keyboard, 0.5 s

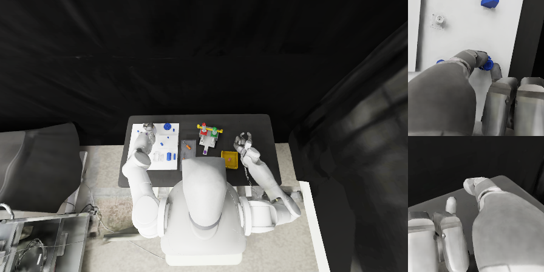R 282 1070 449, 27 -4 96, 73 -65 -23, 25, tips -40 -79 197, -38 -109 196, -19 -77 100, 0 -79 94, 19 -84 81. L -456 1228 542, -67 65 35, 47 1 88, 11, tips -38 88 191, -38 107 193, -17 76 101, 2 78 95, 22 81 85. Camera 1268, -1 93 37, 100 1 0

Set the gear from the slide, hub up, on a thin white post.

R> z2 L> a1 f2 w1 k3 l6 x11
